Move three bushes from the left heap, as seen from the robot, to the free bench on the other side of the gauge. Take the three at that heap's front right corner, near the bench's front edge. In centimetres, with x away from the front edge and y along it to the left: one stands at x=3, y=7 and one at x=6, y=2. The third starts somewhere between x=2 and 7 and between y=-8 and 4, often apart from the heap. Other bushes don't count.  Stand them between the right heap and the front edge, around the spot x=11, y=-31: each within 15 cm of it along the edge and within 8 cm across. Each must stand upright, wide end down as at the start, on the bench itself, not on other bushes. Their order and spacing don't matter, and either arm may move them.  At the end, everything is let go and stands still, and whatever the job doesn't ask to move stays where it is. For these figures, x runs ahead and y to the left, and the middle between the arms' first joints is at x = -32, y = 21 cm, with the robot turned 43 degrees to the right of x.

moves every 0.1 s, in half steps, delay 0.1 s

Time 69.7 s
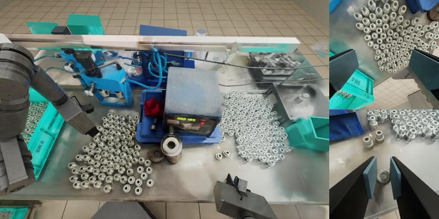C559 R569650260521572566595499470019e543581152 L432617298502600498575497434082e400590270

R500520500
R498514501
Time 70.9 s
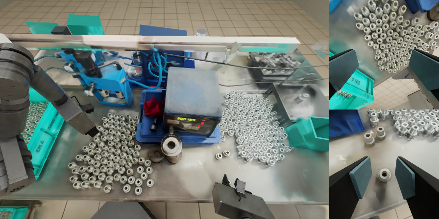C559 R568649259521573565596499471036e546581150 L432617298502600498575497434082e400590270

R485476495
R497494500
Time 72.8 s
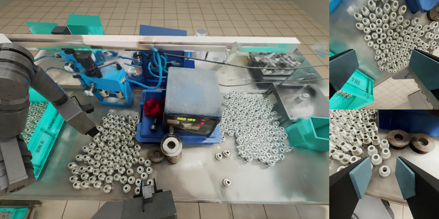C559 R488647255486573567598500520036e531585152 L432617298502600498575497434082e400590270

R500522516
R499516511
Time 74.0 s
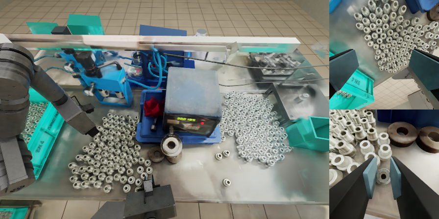C559 R488655259486573567598500521019e526583155 L432617298502600498575497434082e400590270

R499452496
R517444496
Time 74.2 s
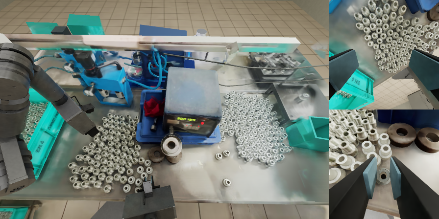C559 R488652258486573567598499521019e528583155 L432617298502600498575497434082e400590270

R533444495
R524470497
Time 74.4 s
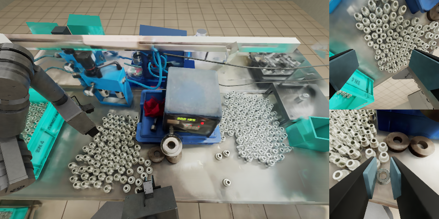C559 R490645257486573567598499521019e533581156 L432617298502600498575497434082e400590270

R507494499
R500500500
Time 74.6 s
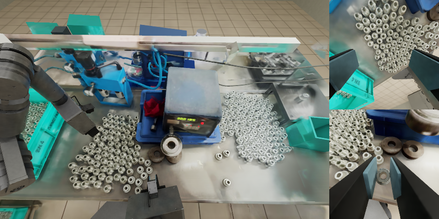C559 R493642258487572568598499520019e536580156 L432617298502600498575497434082e400590270

hold
R528498510500506500490e502500499
R600498535503524500490e507502496
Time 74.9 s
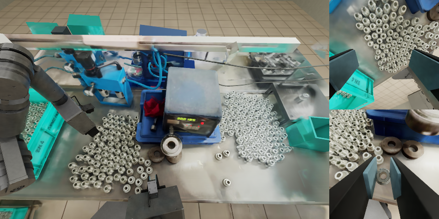C559 R493642258487572568598499520019e536580155 L432617298502600498575497434082e400590270

R681500549504542499490e515502493
R733510533502552499490e518504490
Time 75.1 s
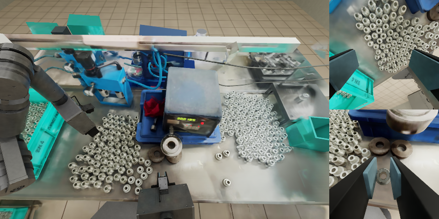C559 R507643262495572569600500508019e537580155 L432617298502600498575497434082e400590270

R739522504498554501490e519504489
R701528478497544503490e515504490
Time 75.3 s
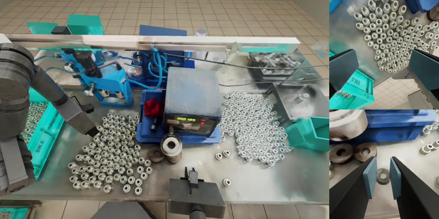C559 R534644265509572569599500487019e539581154 L432617298502600498575497434082e400590270

R623522477496528501490e509504492
R543510489498510501490e502500499
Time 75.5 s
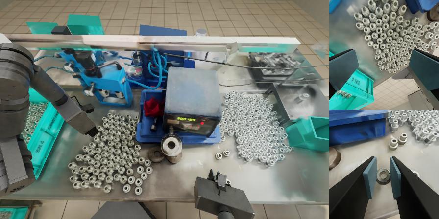C559 R554647263520573566596499472019e541581153 L432617298502600498575497434082e400590270

hold
hold
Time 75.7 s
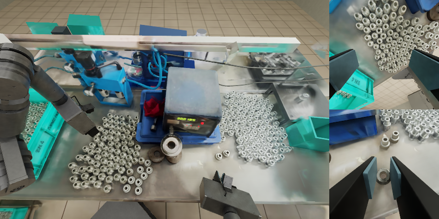C559 R557647262521573565595500470019e541581153 L432617298502600498575497434082e400590270

hold
hold
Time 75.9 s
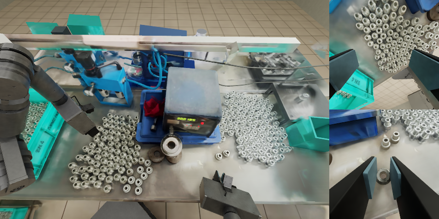C559 R557647262520573565595500470019e541581152 L432617298502600498575497434082e400590270

R500512500
R500524500
R500528500
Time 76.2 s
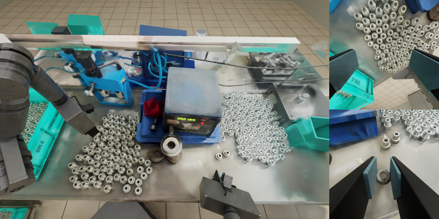C559 R557648263520572566595500470019e540581153 L432617298502600498575497434082e400590270

R497526500
R499520498
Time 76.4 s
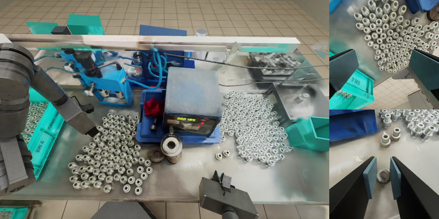C559 R557651263521572566596500470019e538581154 L432617298502600498575497434082e400590270

R500514500
R500506500499500498519
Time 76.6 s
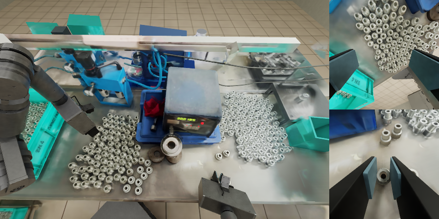C559 R557653263521572566596500470019e536581154 L432617298502600498575497434082e400590270

R497500500499500498519
R498500501500500500514
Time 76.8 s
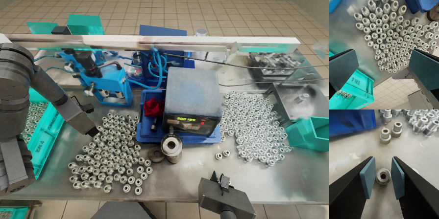C559 R557654262521573565595499470030e535581155 L432617298502600498575497434082e400590270

hold
Re510496499
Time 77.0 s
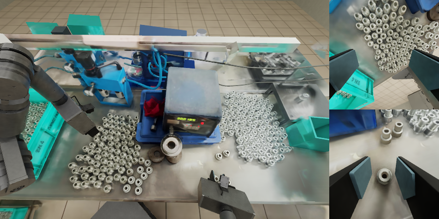C559 R557654263521573566596499470036e535581155 L432617298502600498575497434082e400590270

Re511498498
R503478495
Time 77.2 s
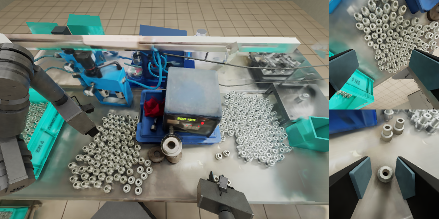C559 R556655262521573565596499470036e536581155 L432617298502600498575497434082e400590270

R500452494
R489450494
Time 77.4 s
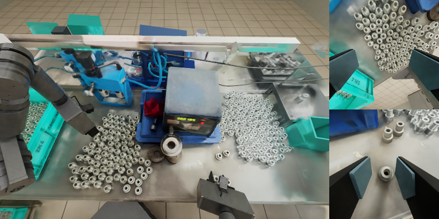C559 R556652262520573565596499471036e539581153 L432617298502600498575497434082e400590270

R474454491
R485474495
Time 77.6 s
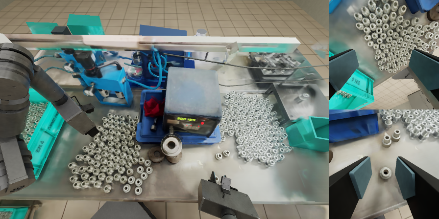C559 R554646261521573565596499471036e543581151 L432617298502600498575497434082e400590270

R496494501
hold
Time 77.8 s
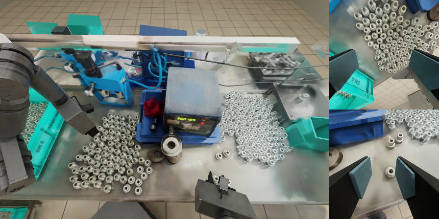C559 R552644261520573565596499471036e545581151 L432617298502600498575497434082e400590270

hold
hold
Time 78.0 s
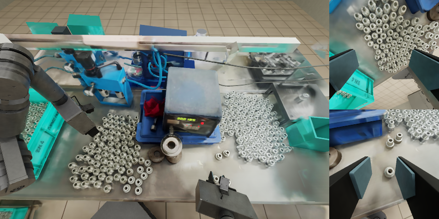C559 R552644260520573565596499471036e545581150 L432617298502600498575497434082e400590270

hold
R455508497500492500500e489508499
R340524490496474498500e459524499
R221532470496454498500e425534499
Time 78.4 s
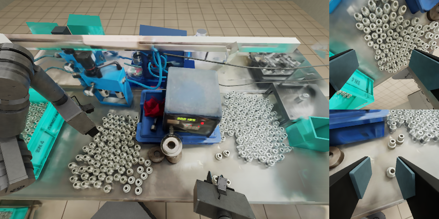C559 R545644260518573566597498476036e542582150 L432617298502600498575497434082e400590270

R168514445498446501500e413538494
R197494430501452504500e415532494
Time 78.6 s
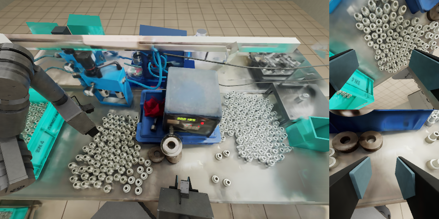C559 R511647256506574567600497495036e534586150 L432617298502600498575497434082e400590270

R301486445504470505500e444520493
R424494476503488503500e479508497
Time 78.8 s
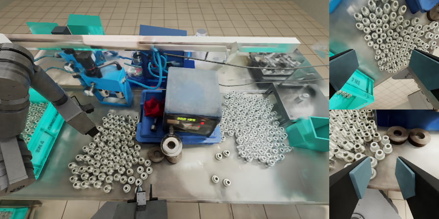C559 R481646248493573568599499511036e526589150 L432617298502600498575497434082e400590270

R489498496
hold
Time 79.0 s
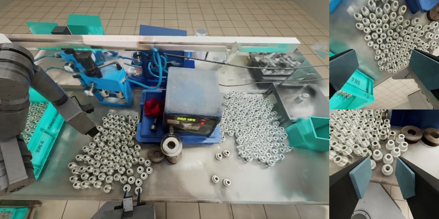C559 R475646246490573568599500514036e524590149 L432617298502600498575497434082e400590270

hold
hold
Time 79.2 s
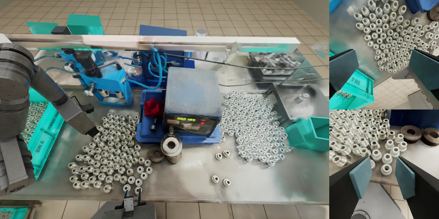C559 R476646246490573568599500514036e524590149 L432617298502600498575497434082e400590270

hold
R501510507
R502520514
R503522516
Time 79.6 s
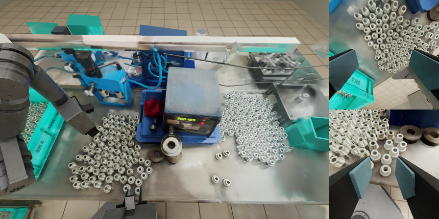C559 R477647248491573568599500514036e524590149 L432617298502600498575497434082e400590270

R502520517
R501516513
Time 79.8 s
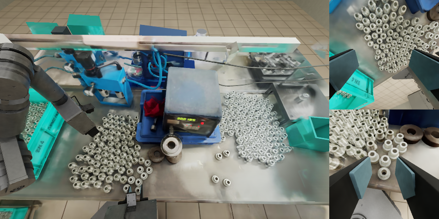C559 R477649250491572568599499514036e522589150 L432617298502600498575497434082e400590270

R498518507e495490512
R500524506e494490511
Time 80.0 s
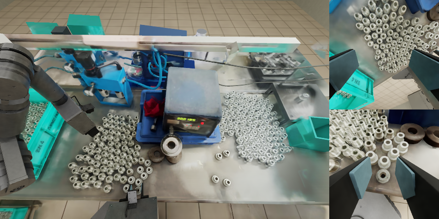C559 R477652251491572568599500514036e521589151 L432617298502600498575497434082e400590270

R502518506
R501506502500500500463
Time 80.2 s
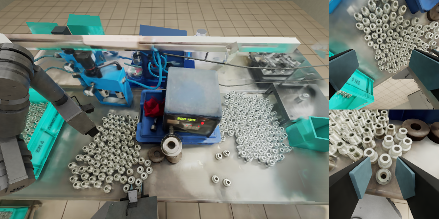C559 R477654252491572568599499514036e521588152 L432617298502600498575497434082e400590270

R499500498500500500463
R500500500500500500479
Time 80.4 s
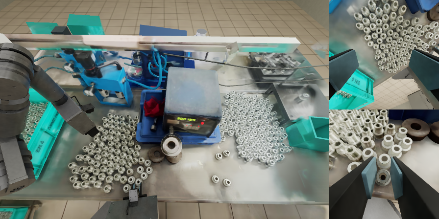C559 R477654252491572568599499514020e520588152 L432617298502600498575497434082e400590270

R498500501500500500482
R500500500500500500482
